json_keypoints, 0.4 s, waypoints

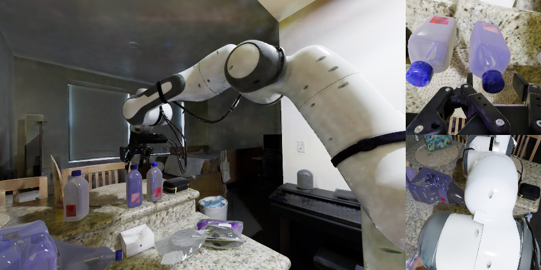R 782 111 288, 32 4 -95, -11 99 0, 60. Camera 41 400 417, 72 -70 1, -70 -72 -2
{"arm": {"points": [742.9, 106.3, 401.2, 785.9, 71.1, 287.6, 777.4, 150.5, 287.9]}}

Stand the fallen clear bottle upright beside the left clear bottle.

{"arm": {"points": [711.2, 111.1, 442.3, 744.9, 63.8, 324.3, 747.5, 171.2, 331.1]}}
